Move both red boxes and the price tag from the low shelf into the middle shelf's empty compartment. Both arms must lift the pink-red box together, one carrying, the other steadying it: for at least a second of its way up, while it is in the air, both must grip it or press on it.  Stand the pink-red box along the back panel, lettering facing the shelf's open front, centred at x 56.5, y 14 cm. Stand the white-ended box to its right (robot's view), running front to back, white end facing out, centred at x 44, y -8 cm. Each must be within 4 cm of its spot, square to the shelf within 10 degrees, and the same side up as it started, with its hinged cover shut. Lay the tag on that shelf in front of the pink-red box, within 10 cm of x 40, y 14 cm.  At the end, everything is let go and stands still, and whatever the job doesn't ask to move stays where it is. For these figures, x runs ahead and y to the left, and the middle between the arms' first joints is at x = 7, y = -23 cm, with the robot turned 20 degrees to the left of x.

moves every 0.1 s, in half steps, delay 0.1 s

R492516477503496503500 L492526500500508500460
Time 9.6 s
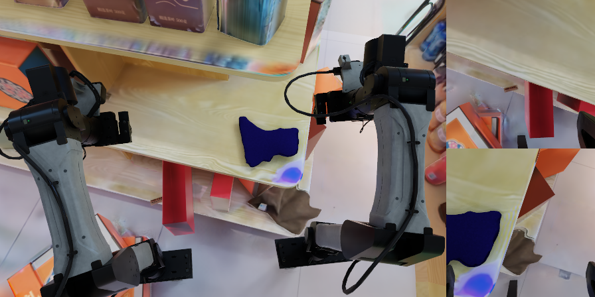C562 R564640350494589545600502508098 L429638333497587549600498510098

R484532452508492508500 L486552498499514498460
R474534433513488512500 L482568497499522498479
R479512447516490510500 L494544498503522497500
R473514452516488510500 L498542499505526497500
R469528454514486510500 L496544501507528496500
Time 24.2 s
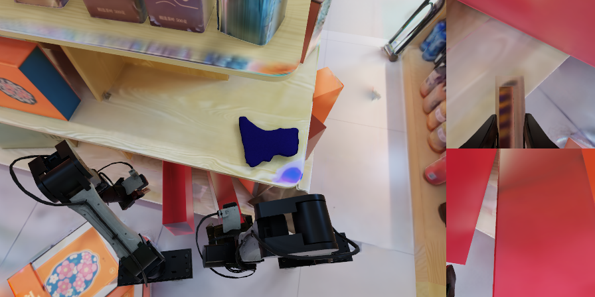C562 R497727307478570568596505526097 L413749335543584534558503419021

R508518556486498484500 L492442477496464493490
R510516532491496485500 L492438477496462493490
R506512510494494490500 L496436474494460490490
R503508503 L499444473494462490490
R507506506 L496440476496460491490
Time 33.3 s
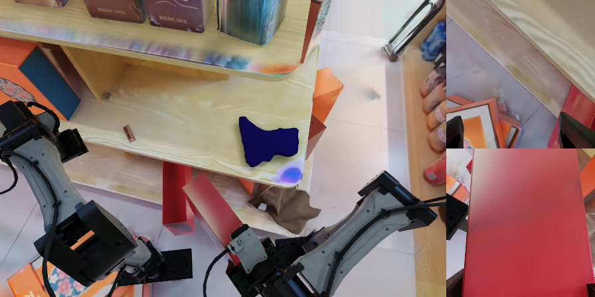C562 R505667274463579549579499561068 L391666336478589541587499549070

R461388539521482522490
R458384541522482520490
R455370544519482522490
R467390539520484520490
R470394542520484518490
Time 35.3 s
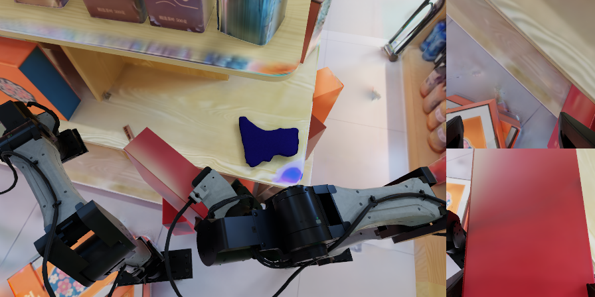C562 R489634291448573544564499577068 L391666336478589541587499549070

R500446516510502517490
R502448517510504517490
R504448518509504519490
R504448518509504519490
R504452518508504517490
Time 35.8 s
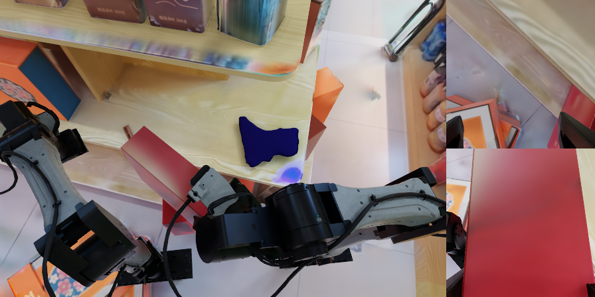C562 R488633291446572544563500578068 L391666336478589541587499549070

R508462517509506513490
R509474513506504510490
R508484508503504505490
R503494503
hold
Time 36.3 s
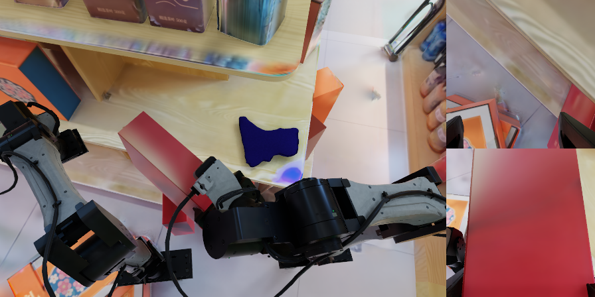C562 R489627293442566548564501576068 L391666336478589540587499549070

R501506498
R501506498
R501506498
R499506498
R499504498
R499504498
R499504498
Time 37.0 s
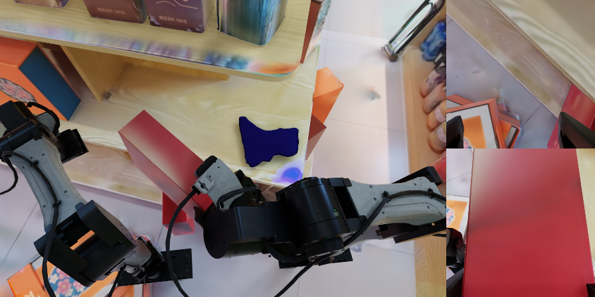C562 R489627293443567548565500576068 L391666336478589540587499549070

R497504497
R497504497
R491504527498514499490
R485506558495528497490
R480506582495540495490
R479508586495542495490
R486506554497528497490
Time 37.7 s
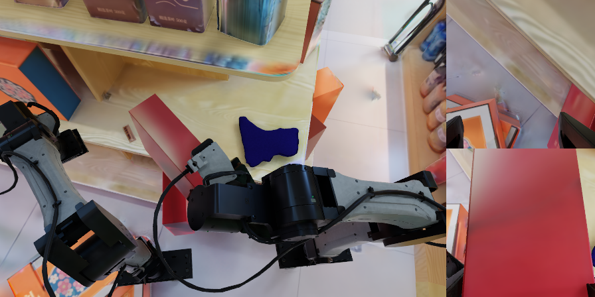C562 R487629305455570556578500563068 L391666336478589540587499549070

R488504555498528499490
R488502563498530499490
R489502557498528499490
R489508563501530498490
R490508570500532500490
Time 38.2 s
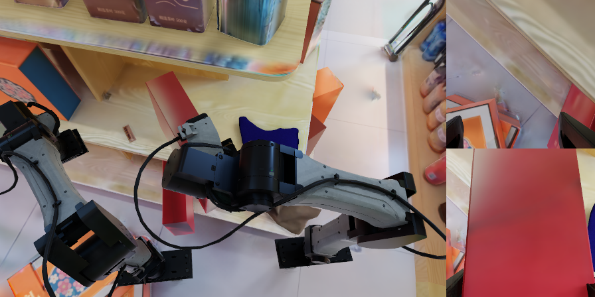C562 R484630316467572562588500547068 L391666336478589540587499549070

R490504561500528500490
R493508566501530498490
R493508564502530499490
R493506564502530501490
R496516553502526499490
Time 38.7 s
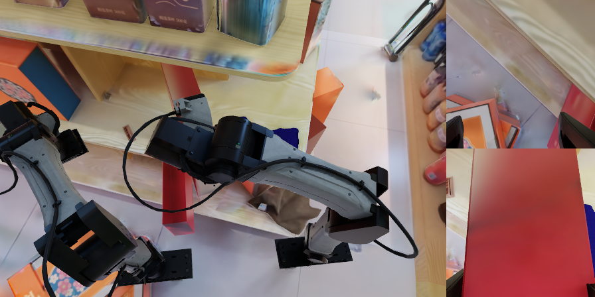C562 R482632329480573565596501528068 L391666336478589540587499549070

R499518541501520498490
R501520533501518498490
R501516529501514498490
R503514521501510498490
R502514517501508498490
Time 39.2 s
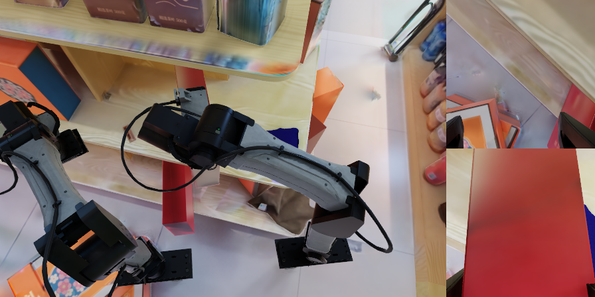C562 R482636335488574566598501518068 L391666336478589540587499549070

R501516513501506498490
R501520513499506498490
R501528511497506495490
R502532509498506493490
R500530506498504493490
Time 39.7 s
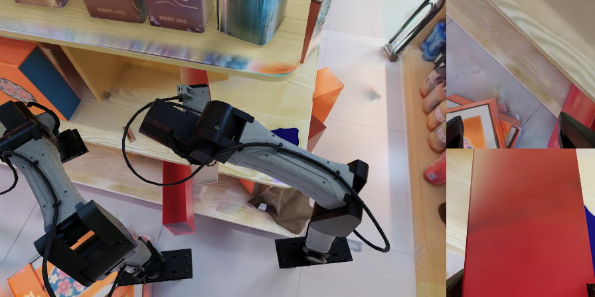C562 R482636337488574566599503515068 L391666336478589540587499549070

R501528504498502491490
R503526505498502491490
R503526505498502491490
R503526505498502491490
R503522503498500491490
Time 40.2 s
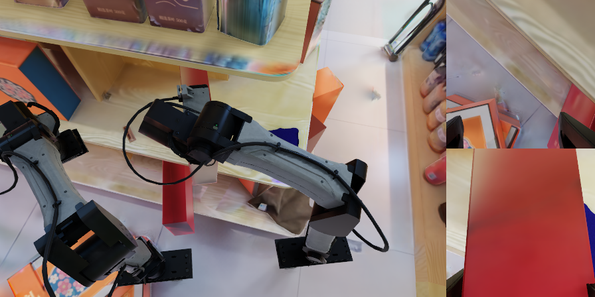C562 R482638337489575566599502514068 L391666336478589540587499549070

R501512502
R502504501
R502504501
R502504501
hold
hold
R502504499
R502504499
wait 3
R502502499499500498523
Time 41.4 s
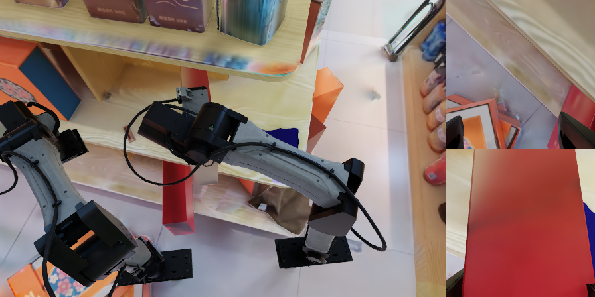C562 R482639338490575566599501514068 L391666336478589540587499549070

R502502499499500498523
R501502498498500499519
R494506492493498502500
R492508492493496502500
R492508492493496504500
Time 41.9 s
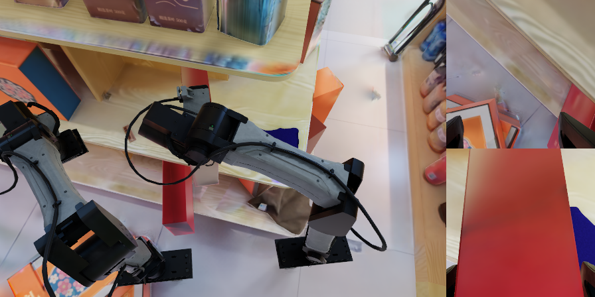C562 R483638339493573568599498512089 L391666336478589540587499549070

R493508473503496505500
R496508460511498505500
R505498452517498507500
R506480460520502509500
R512476472527504513500
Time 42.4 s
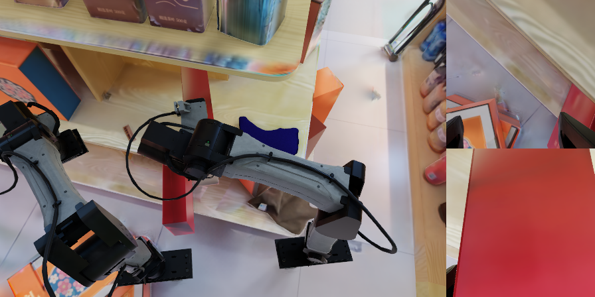C562 R482642333492571570599496516089 L391666336478589540587499549070

R509482480532506513500
R511486480530504510500
R509482488525504509500
R510484494528504510500
R509486498537504510500
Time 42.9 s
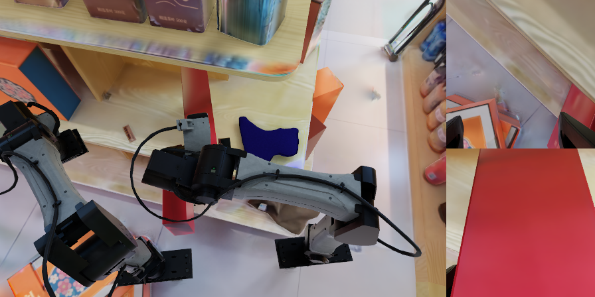C562 R482642330489559580599499515089 L391666336478589540587499549070

R509492496543504509500
R513492499548502506500
R515486498535502501500
R521480497522502494500
R513476497513502497500
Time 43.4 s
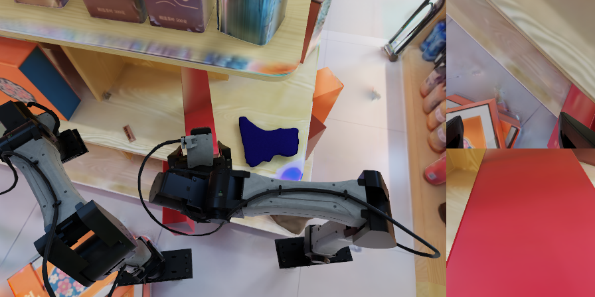C562 R482644330487540591599500514089 L391666336478589540587499549070

R508482494508500500500
R506484493508500502500
R504486493505500503500
R503488495
R502492499
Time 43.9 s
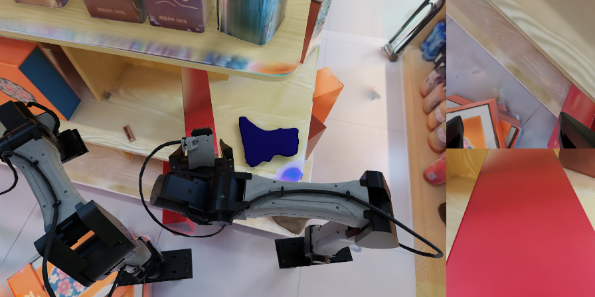C562 R483642330488537592599499514089 L391666336478589540587499549070

R501496498
hold
hold
hold
hold
R500500500500500500460
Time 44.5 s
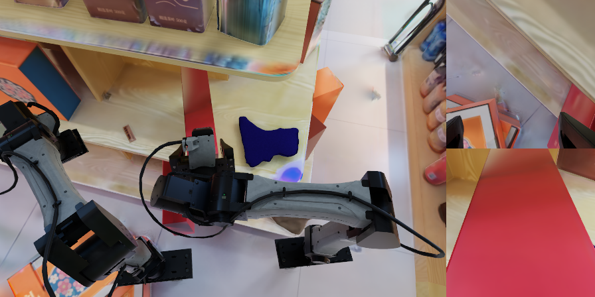C562 R483642329488536592599500514089 L391666336478589540587499549070

R500500500500500500460
R500500500500500500460
R500500500500500500460
R500500500500500500460
R500500500500500500460
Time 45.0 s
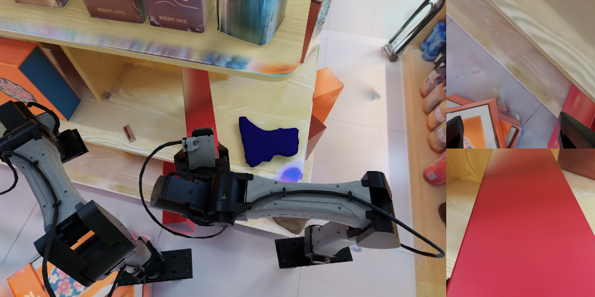C562 R483642329487536592599500514068 L391666336478589540587499549070

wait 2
R503502521500510500490
R507502543500520500490
R510502563499530502490
R514502580501538502490
R513502568501534502490
R513502559504530501490
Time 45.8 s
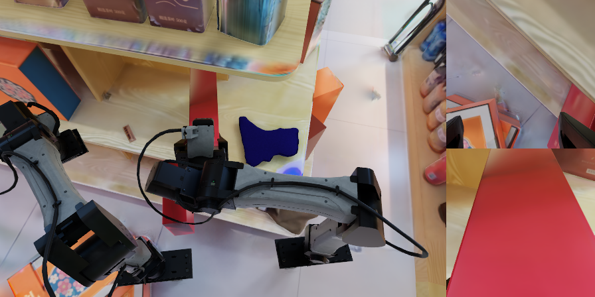C562 R485642337500538593600500500068 L391666336478589540587499549070

R515502554504528501490
R517504554504530499490
R515504552504528499490
R513504545506524500490
R512504540506522500490
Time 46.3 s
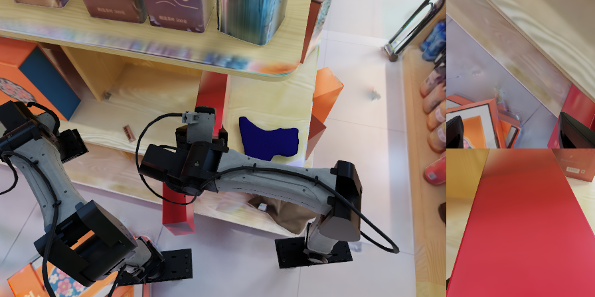C562 R487642343512538592599501487068 L391666336478589540587499549070

R513504538504520499490
R513504538504520499490
R515504539504520499490
R511504536504518499490
R508504531505514497490
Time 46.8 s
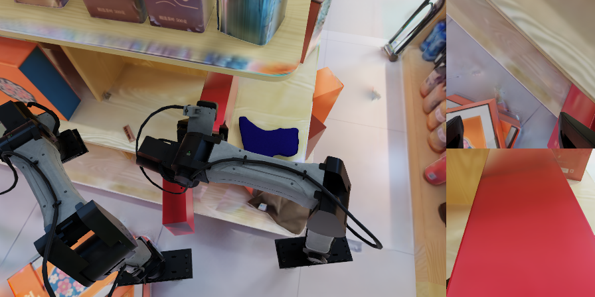C562 R488642346519538590598501479068 L391666336478589540587499549070

R505504526505510497490
R506504524505508497490
R506504522505508497490
R506504522503508497490
R506504522503508497490
R505504520503508497490
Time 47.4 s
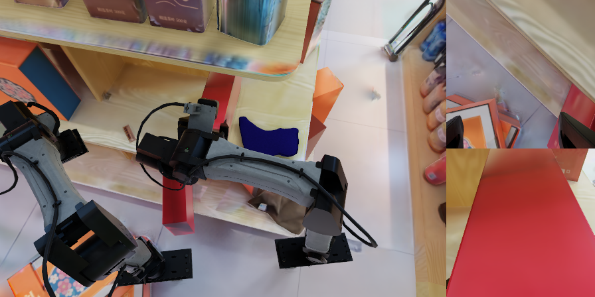C562 R489642348521538590597501477068 L391666336478589540587499549070

R503504511503504497490
R500504506
R501504502
R499504502
R499504502
R500504500
R500504500
R500504500
R500504500
R500504500
hold
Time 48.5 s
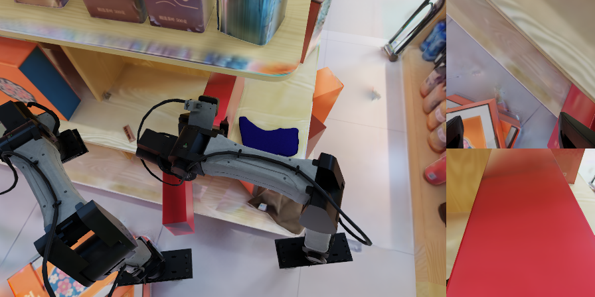C562 R489642349523536590597501475068 L391666336478589540587499549070

R500504500
R500504500
R500504500499500498531
R500504500499500498531
R501504498498500499524
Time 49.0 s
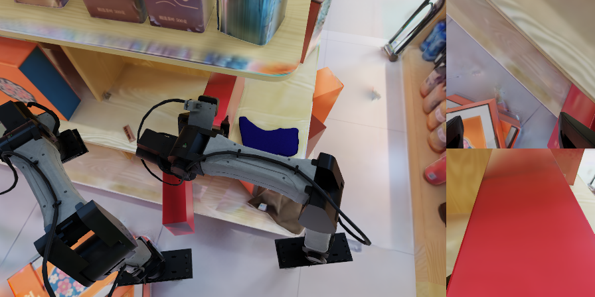C562 R490643350526534590596499473097 L391666335478589540587499549070

R496498491
R494494490497496505500
R494494490497496505500
R489492464497484505500
R482492435496470507500
R484488434495470505500
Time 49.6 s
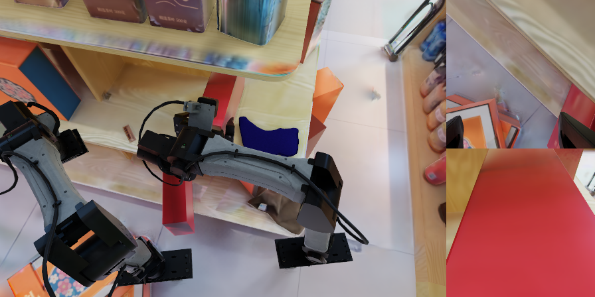C562 R488644347521535591598499478097 L391666335478589540587499549070

R486482428496466501500
R485486426496464501500
R484494434494468498500
R494514438485470496500
R503538443474472495500
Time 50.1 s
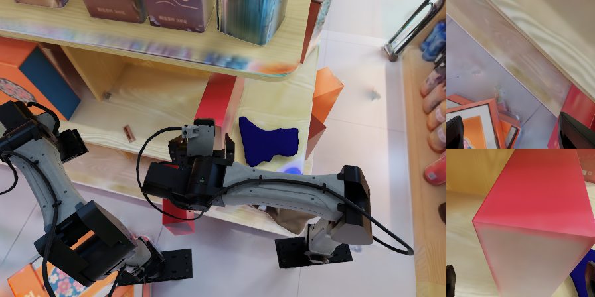C562 R486643334502537593600499498097 L391666336478589540587499549070

R501538451476476496500
R491548454469476498500
R483558456466474497500
R474574456460470496500
R466582456456468493500
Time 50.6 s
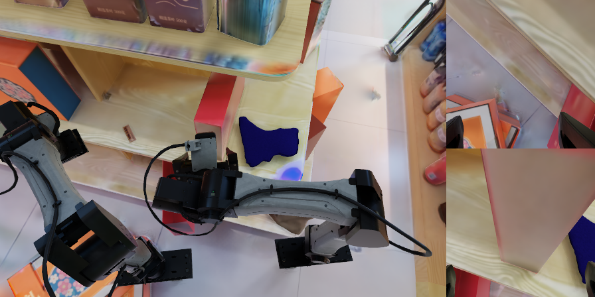C562 R485654327492553584599495513097 L391666335478589540587499549070

R474558466466474495500
R471560470466476495500
R464568472464478495500
R467566475467480493500
R464578478468482489500
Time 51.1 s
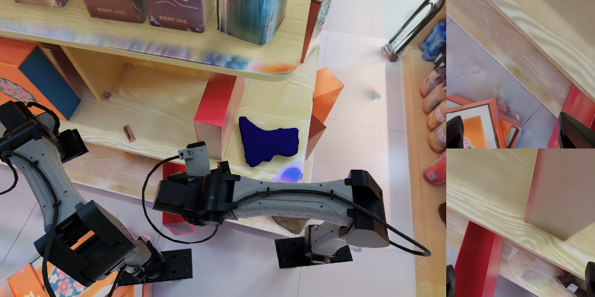C562 R479665322483569570596497527097 L391666336478589540587499549070

R461586477466482489500
R457590476466484489500
R457592476466486489500
R453588475467488491500
R450582477468488496500
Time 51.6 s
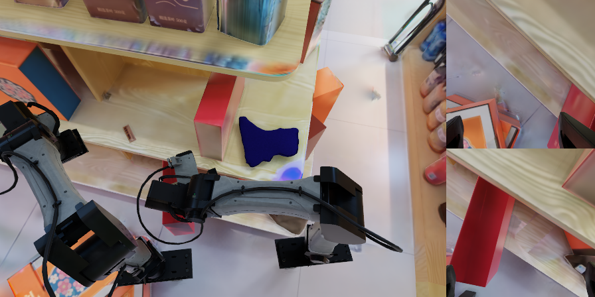C562 R473682319485582555594494535097 L391666336478589540587499549070

R444576477468490498500
R442570478469492498500
R439568480471494501500
R439568482471496501500
R439568482471498501500
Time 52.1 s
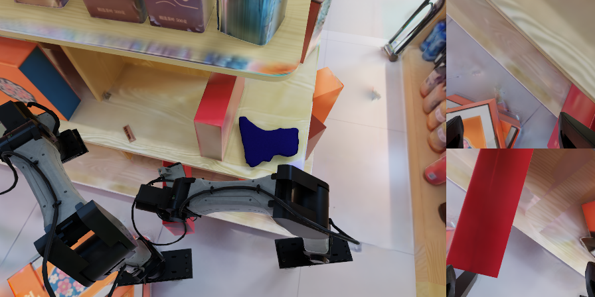C562 R465699315489591540592494539097 L391666336478589540587499549070

R440564484473498501500
R452544487478500505500
R457536489482500506500
R459528491484502506500
R458530493484502506500
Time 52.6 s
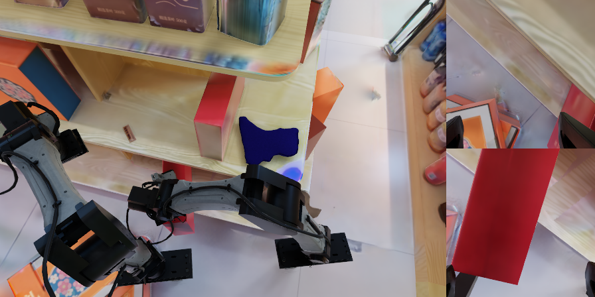C562 R459710313492595529592495540097 L391666336478589540587499549070

R464528495484502504500
R468524496486502505500
R468518496488502505500
R472516495490502506500
R472514495490502506500
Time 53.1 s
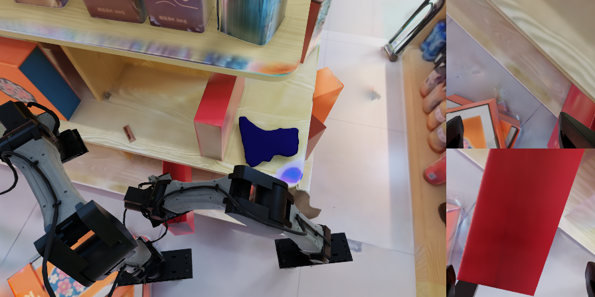C562 R456716312494597524592496540097 L391666335478589540587499549070

R474514497490502506500
R472514497490504506500
R476510498492504506500
R478504498492504506500
R480500499494502507500
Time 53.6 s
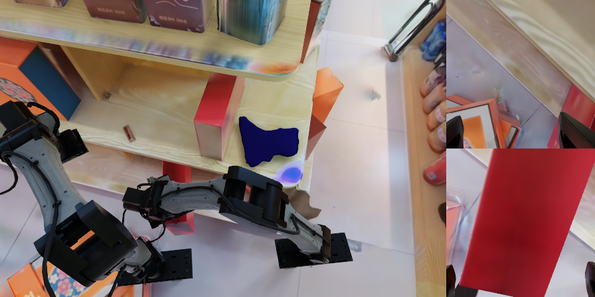C562 R455718312494597522592496540097 L391666335478589540587499549070

R479500501494502507500
R481500501494502507500
R481500501494502507500
R485502500495502505500
R490502497
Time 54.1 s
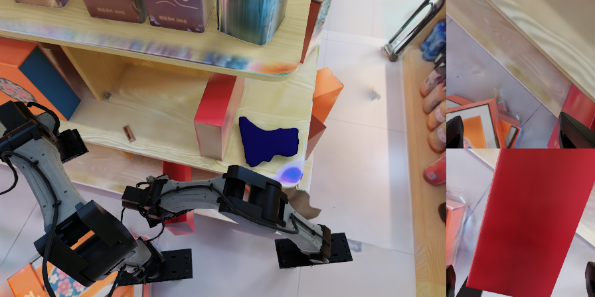C562 R453718312492598521592499539097 L391666335478589540587499549070

R494502498
hold
hold
hold
hold
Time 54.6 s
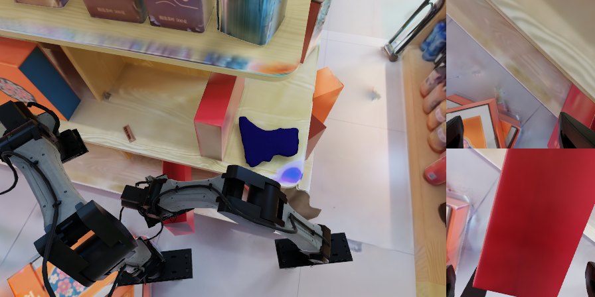C562 R453718312492598519592500539097 L391666335478589540587499549070

hold
R502506501502512501500
R502512499502526501500
R506516500502536499500
R509518498502540499500
R509532498502530499500
R508546500504520499500
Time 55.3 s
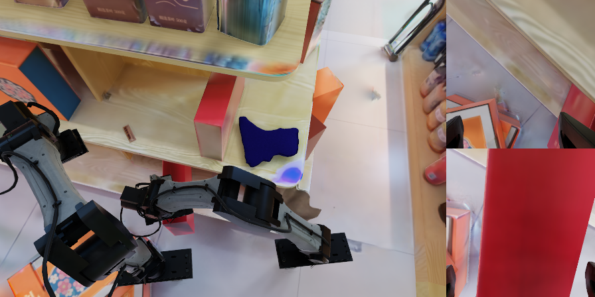C562 R453722312495598519598501521097 L391666335478589540587499549070

R508538500505510497500
R513544497503506495500
R516558496502504492500
R517570492502502492500
R519570491500502492500
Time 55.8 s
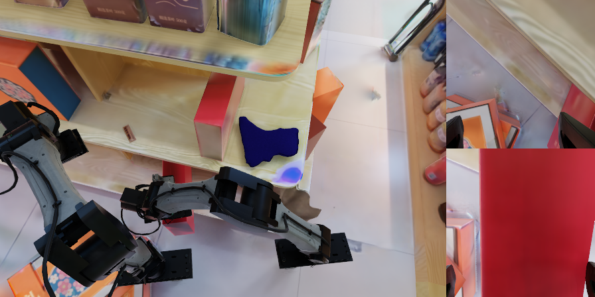C562 R451723313493597523599504515097 L391666335478589540587499549070

R524580488497500489500
R528586487493500486500
R531592485493500486500
R531598483491500485500
R533606484492502483500
